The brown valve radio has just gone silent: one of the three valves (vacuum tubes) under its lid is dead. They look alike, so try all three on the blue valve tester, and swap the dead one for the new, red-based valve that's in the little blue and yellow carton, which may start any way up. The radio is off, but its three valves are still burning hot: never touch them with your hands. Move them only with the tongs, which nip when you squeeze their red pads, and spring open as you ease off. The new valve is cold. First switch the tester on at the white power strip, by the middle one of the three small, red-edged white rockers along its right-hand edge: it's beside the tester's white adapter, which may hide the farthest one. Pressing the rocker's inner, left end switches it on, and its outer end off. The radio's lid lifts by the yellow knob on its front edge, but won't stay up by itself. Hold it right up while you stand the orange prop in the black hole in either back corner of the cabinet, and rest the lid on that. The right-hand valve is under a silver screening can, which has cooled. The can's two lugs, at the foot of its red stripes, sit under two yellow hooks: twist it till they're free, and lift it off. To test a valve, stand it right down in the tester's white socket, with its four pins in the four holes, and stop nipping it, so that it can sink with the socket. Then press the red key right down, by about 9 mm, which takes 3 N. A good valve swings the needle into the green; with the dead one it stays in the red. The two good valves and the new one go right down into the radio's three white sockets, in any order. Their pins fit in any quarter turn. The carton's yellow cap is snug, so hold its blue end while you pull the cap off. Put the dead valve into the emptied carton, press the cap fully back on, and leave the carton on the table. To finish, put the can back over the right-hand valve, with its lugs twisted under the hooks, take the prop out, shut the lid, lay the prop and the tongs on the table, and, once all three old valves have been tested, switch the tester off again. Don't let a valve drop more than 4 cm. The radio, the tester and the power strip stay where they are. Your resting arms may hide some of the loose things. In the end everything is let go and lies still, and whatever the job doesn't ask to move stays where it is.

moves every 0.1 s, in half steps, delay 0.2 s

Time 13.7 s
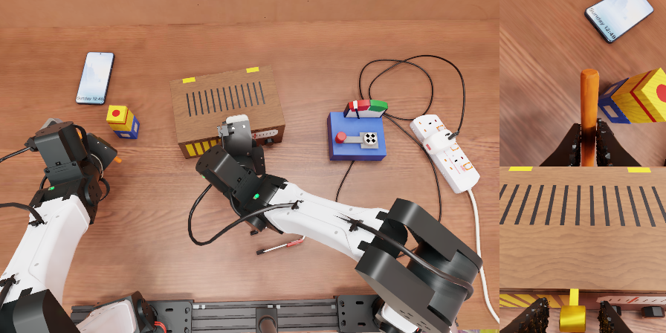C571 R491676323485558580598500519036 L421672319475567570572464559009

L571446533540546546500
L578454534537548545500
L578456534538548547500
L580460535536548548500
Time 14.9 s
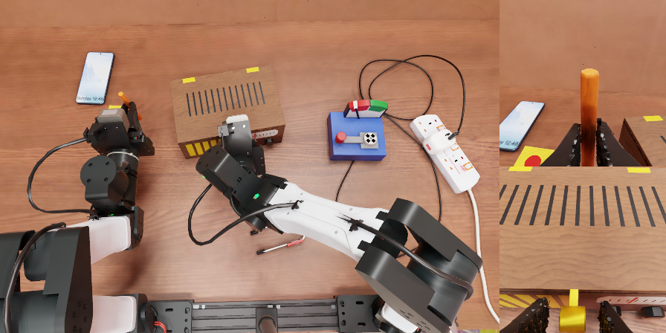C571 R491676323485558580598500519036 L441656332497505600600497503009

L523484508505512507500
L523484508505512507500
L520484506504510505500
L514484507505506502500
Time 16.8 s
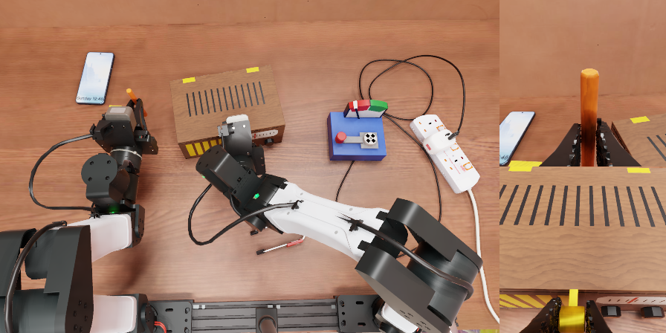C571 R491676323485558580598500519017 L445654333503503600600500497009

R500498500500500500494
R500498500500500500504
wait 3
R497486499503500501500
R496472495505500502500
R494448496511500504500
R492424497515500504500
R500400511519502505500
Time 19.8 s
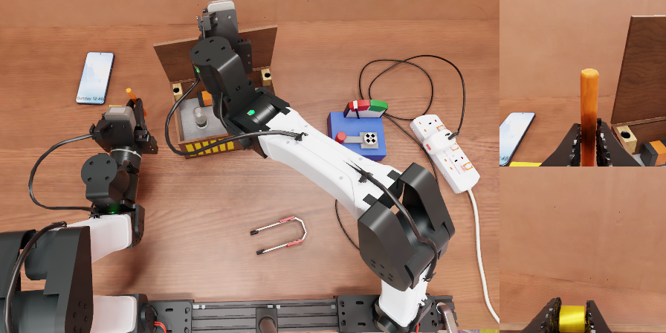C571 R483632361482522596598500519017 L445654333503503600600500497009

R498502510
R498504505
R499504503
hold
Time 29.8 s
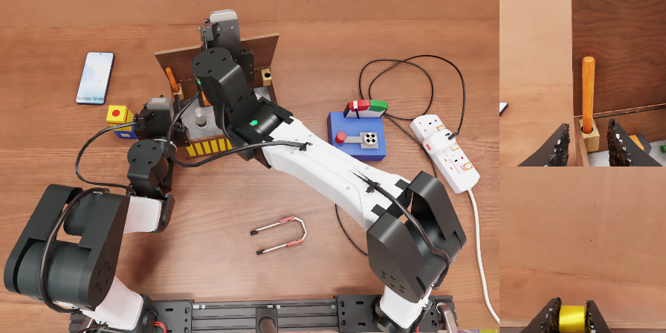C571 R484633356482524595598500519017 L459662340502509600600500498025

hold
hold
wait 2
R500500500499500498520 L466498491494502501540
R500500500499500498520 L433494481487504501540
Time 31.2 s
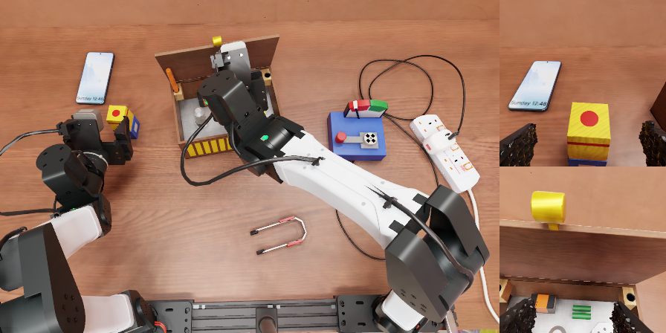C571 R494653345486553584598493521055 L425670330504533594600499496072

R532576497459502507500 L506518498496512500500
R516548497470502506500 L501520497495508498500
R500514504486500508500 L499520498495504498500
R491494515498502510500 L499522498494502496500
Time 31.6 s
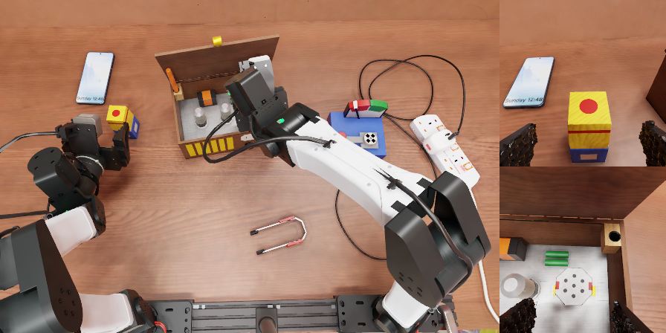C571 R504669341490574566598495520055 L425671329509533594600501490072

R490486522504502509500 L499516498
R492484523505504507500 L497510499
R495484524507504506500
R495484524507504506500
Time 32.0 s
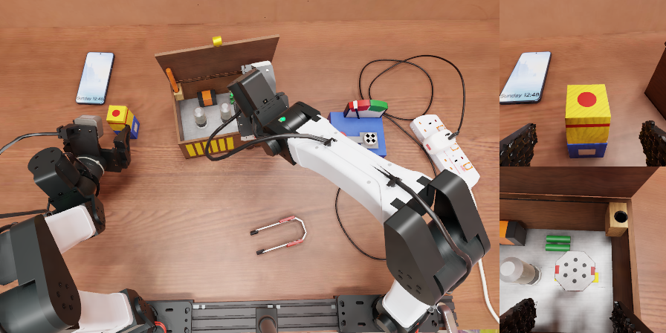C571 R504670340488576563598498521055 L425673329510535593599499489072

R495484524506502504500
R496486517
R496490511
R498494505
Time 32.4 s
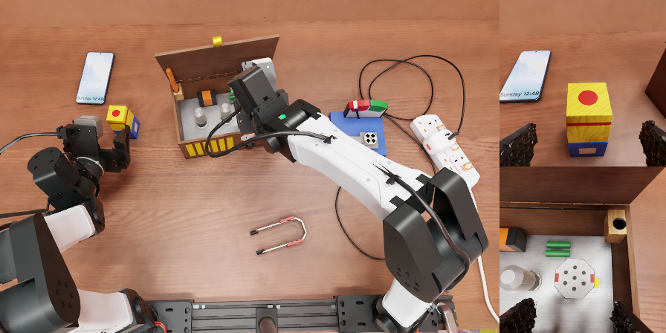C571 R503669342488575565598499520055 L425674329510536593599499489072

hold
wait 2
R495512519 L507512521501494502500
R490526537503502501500 L515526544502488504500
R492540536 L514538553499488503500
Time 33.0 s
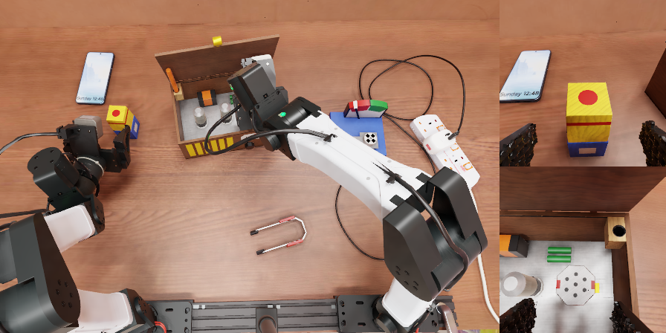C571 R503668344487574566598500519055 L425674329510535593599500489072

R497546523 L508542549497490499500
R500540509 L494534537497490497500
R500536500497498497500 L492526527497492497500
R501528493 L496514515498494496500
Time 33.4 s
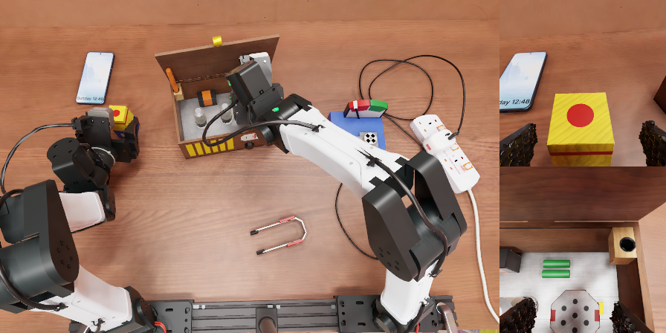C571 R501675349488573567598501518055 L427680338508535593600501492072

R504524489 L501504508
R505516491 L504502505
R505514491 L503500503
R505514491 L503502503
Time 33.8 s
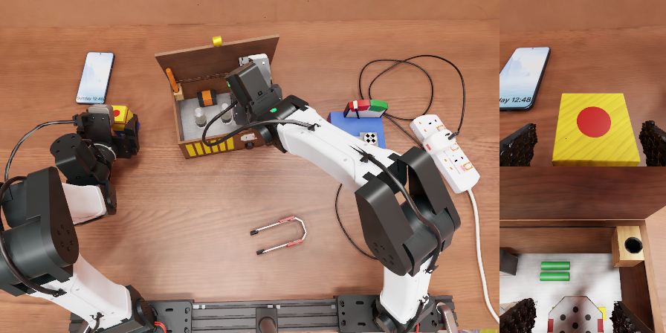C571 R501676350488573567598500518055 L426682339506535593600500493072

R505514491 L503500503
R505514491 L503502503
R505514491 L503502501
R505514491
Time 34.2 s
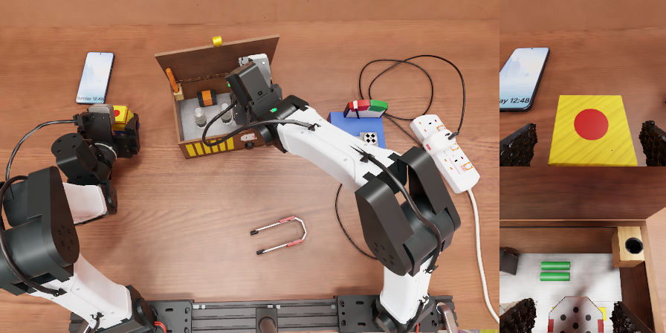C571 R501676350487574567598500518055 L426682340506535593600499494072

R504510494
R501504497
hold
hold
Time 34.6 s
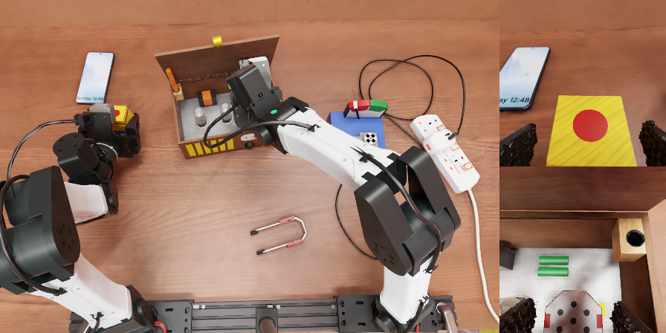C571 R502678349488575566598500519055 L426682340505535593600499494072

R500500500500500500478 L502500499500500500463
R500500500500500500478 L499500498500500500463
R500500500500500500489 L499500498500500500481
R500500500500500500495 L499500498500500500493
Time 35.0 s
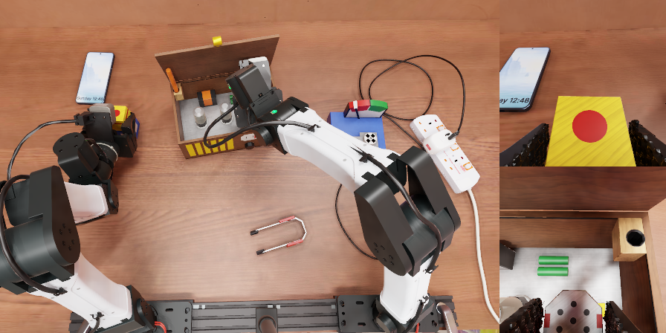C571 R502678349488575565598500519039 L426682340506535593600499494042

R499500498500500500495 L499500498500500500493
R500500500500500500495 L499500498500500500493
R500500500500500500505
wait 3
R500500500500490500500
R498500501500480500500
R499500498500468500500
R499502498497462499500
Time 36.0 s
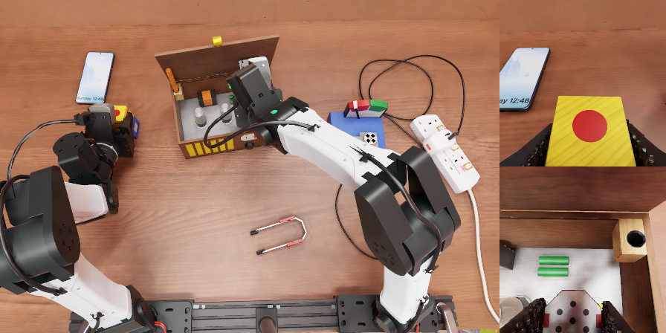C571 R502678349486574566598499521039 L426682340506535593600499494042

R498502496497458499500
R498502494499456498500
R498502494499456498500
R499504492498454496500
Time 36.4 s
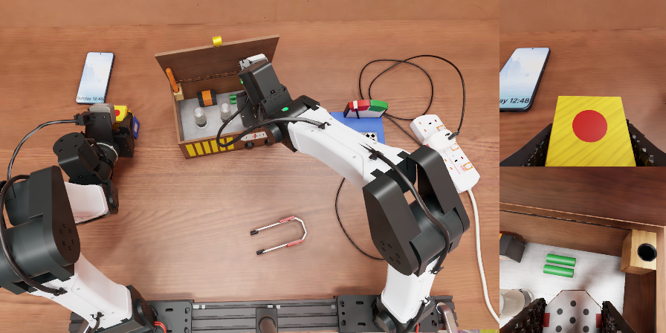C571 R501678349474574562592500539039 L426682340506535593600499494042

R499504492499454498500
R499504492499454498500
R499504492499458498500
R497502493500462496500
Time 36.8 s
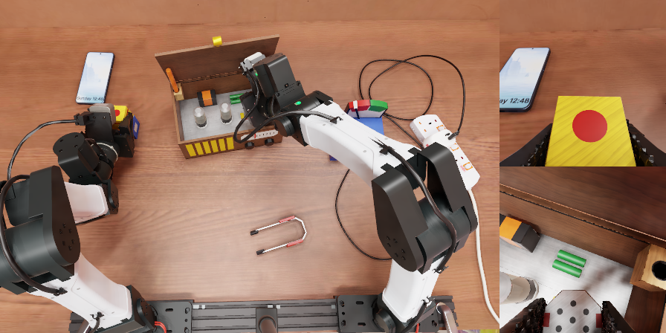C571 R501678349461574554582501558039 L426682340506535593600499494042

R498502494500474496500
R497500499501484497500
R498488501502492499500
R500478500
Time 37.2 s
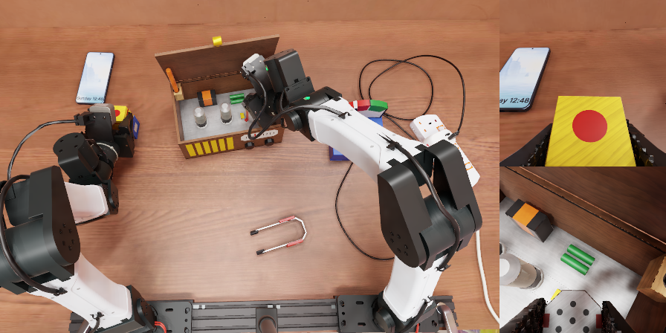C571 R501678348454575549573500569039 L426682340506535593600499494042

R500466500503498501500
R501456502505498502500
R499456503506498504500
R499456503506498504500
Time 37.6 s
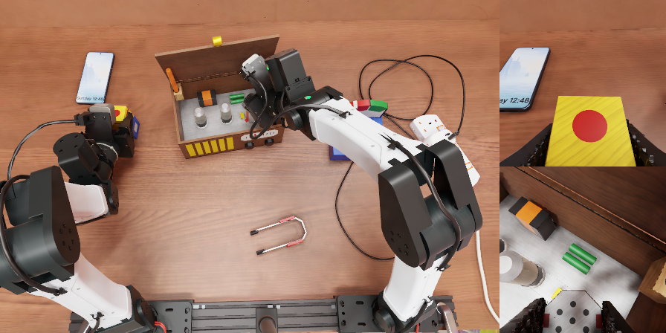C571 R501678348454575548571500570039 L426682340506535593600499494042

R501456502506498504500
R501458502
R501458502
R501458502
R499458503506500504500
R496460506506500504500
R493466509506500504500
R491476510506500504500
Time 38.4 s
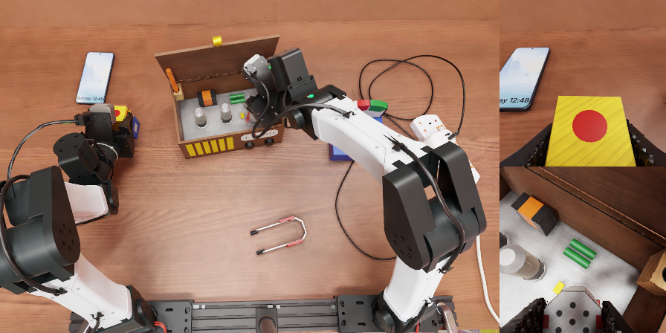C571 R502676346454576547571500570039 L426682340506535593600499494042

R492484508
R495490504
R495492504
R495492504
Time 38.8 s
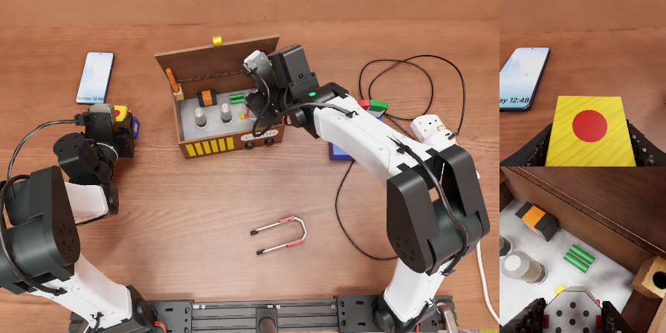C571 R502674347454575548571499570039 L426682340506535593600499494042

R497494503
R496496502
R496496502
R498496501
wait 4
R499474498503500503500 L501492502501500502490
R500452496509500505500 L499482503503500503490
R501428493511500506500 L498454501
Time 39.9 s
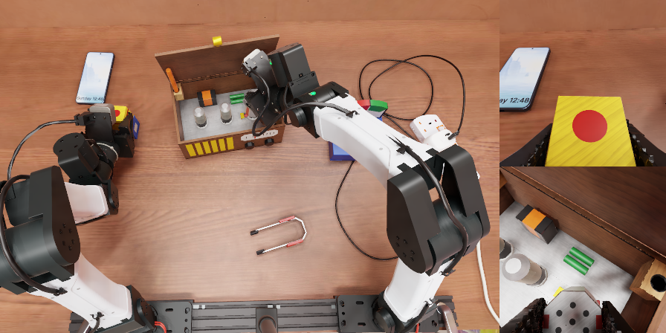C571 R501673348453574549571499570039 L426682340506535593600499494042

R504420489511500506500 L500428500
R499426477506498504500 L508430479504508500490
R490430463501496502500 L517438458504516498490
R529466492492498497500 L553464425503538497490
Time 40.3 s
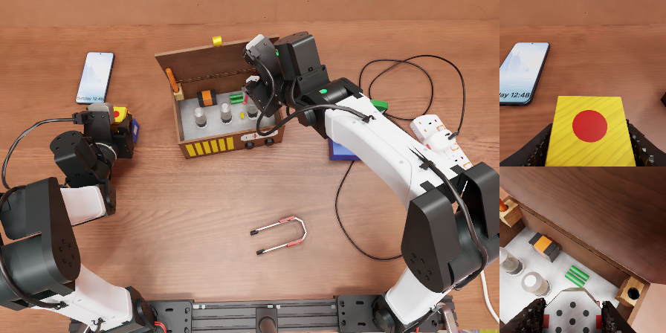C571 R501657347449566555571496570039 L427677337506539592600498495042

R568496527483502492500 L581476404506558498490
R607530552481502491500 L604478394510576498490
R634554568481502491500 L617474388514586498490
R612640541473496488500 L624468390519590498490
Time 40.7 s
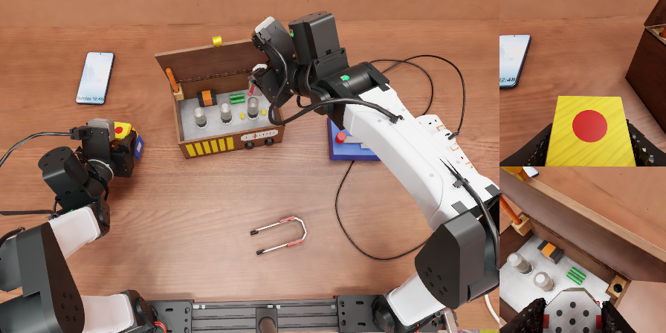C571 R510645349450566556573497569039 L435678321524544587597493477042

R578708510466490486500 L627460395525594498490
R536738482464488487500 L626444419532596499490
R515748465462490488500 L623430442542596501490
R506696469472492490500 L629430461544594501490
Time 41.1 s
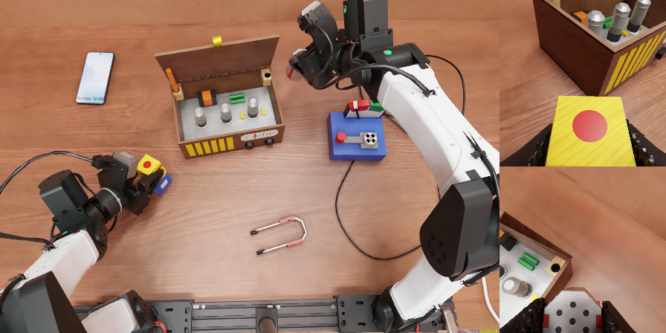C571 R526659358453570553574498568039 L453679301559545567579484441042

R506642478482496493500 L636436472544592496490
R504594485489496496500 L645450483534588492490
R503576486489498496500 L648460495526584489490
R505582476482498495500 L653462512519580488490
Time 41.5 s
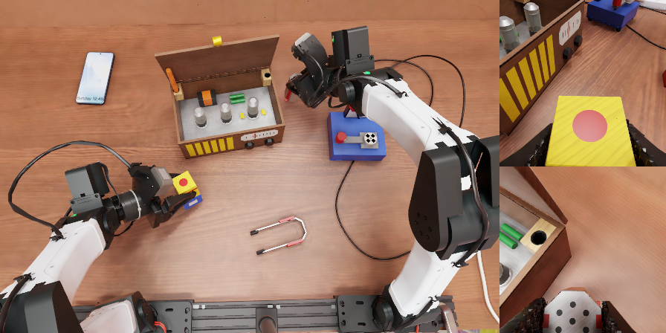C571 R526673360453571553572497569039 L475676294584541536543492410042

R507588471478498494500 L655464520513576486490
R509590470478498494500 L636468522511568484490
R508588468478498494500 L618472521510560483490
R508590468478498494500 L575502518513540484490
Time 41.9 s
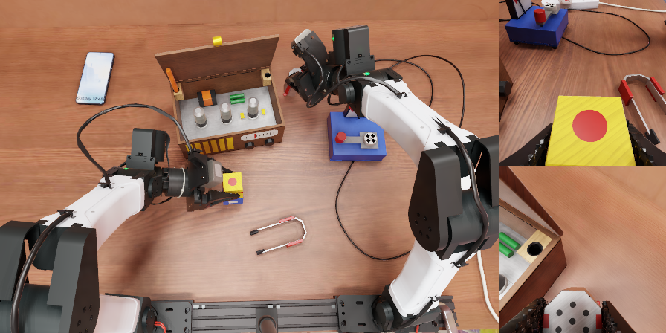C571 R526672361452569554572495569039 L499675295591541498502492400042

R509590470478498494500 L547532512515522485490
R507576475481500495500 L524532509510510487490
R505546482488500497500 L515522504503508488490
R503516492 L510508498500506489490
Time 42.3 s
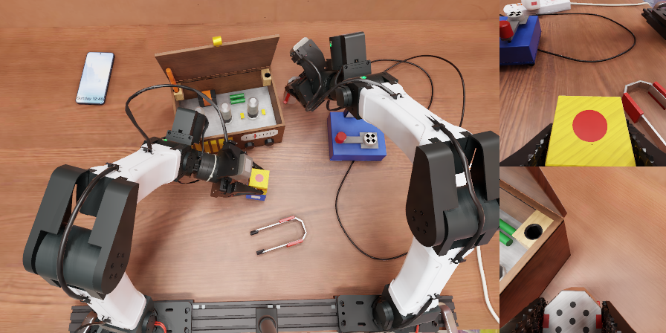C571 R526682358453574548571499570039 L508681299591540488487499401042

R503502497 L510498498500506489490
L509498496499506492490
L509498496497504493490
L507498497497504493490
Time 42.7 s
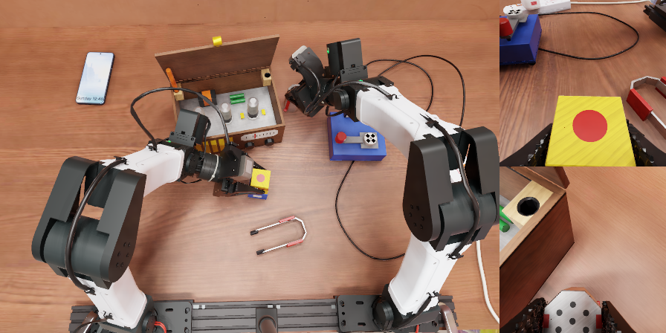C571 R526683357453575547571500570039 L508682299591539487486500401042

L509498496497504493490
L507498497498504494490
L506498498
L504496500
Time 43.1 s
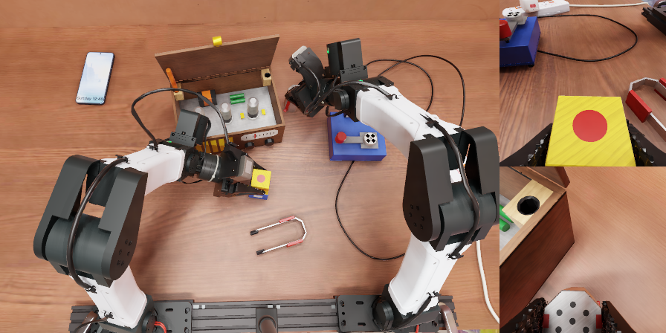C571 R526683357453575547571500570039 L509682299592536486485499401042

L503498501
L501496502
L501498502
L502496504
